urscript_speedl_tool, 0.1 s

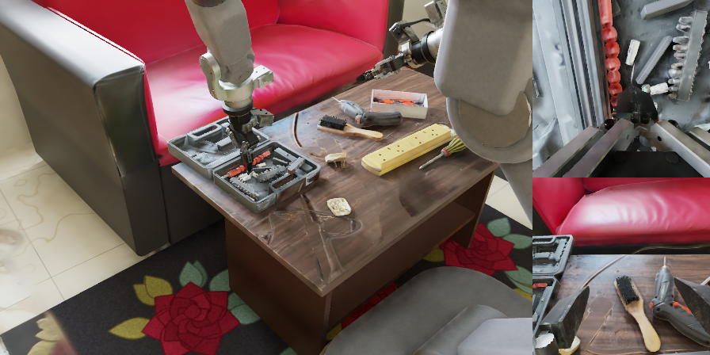R 250 515 1124, -60 58 55, 67 -1 74, 88. L -41 694 973, 11 99 9, 61 1 -80, 1. Camera 705, 0 59 80, 100 0 0

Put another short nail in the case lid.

speedl(in_tool([0.000, 0.000, 0.000, 0.00, 0.00, 0.00]), a=5) # right
rq_move(0) # right
speedl(in_tool([0.004, -0.006, -0.011, 0.00, 0.00, 0.00]), a=5) # left
rq_move(255) # left
